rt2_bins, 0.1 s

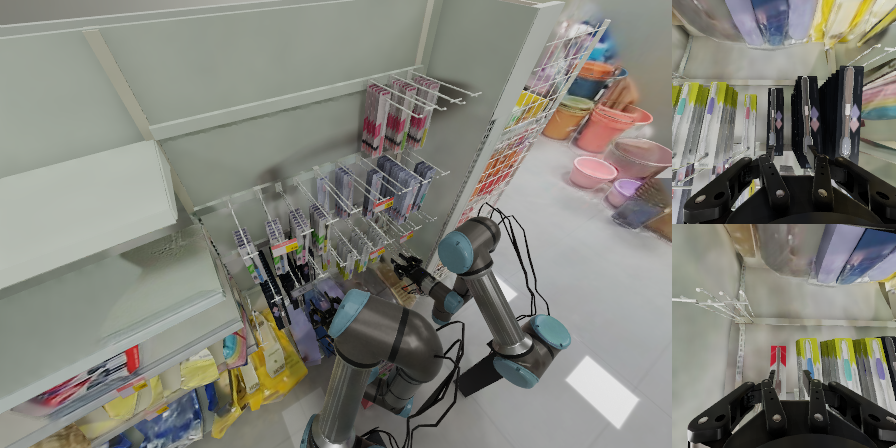R 538 -163 677, 98 8 -17, -8 100 0, 47. L 500 254 766, 98 1 -18, -1 100 0, 56. Camera 70 433 1690, 58 -34 -74, -50 -86 0

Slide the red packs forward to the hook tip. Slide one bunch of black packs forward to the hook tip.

0 128 127 128 128 128 128 117 130 126 124 128 128 128 91
